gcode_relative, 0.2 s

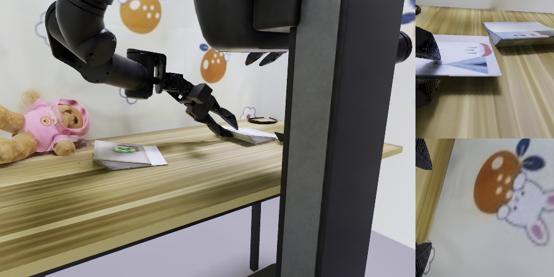R 381 -323 226, 78 25 -57, 29 -96 -3, 92. L 255 -142 27, -22 -75 -63, -1 65 -76, 21. Camera -481 440 240, 81 -53 -24, -55 -83 0

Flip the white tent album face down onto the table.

T2 G91 G1 X0.0 Y0.0 Z18.2 A-0.2 B0.0 C-0.1 S0.0
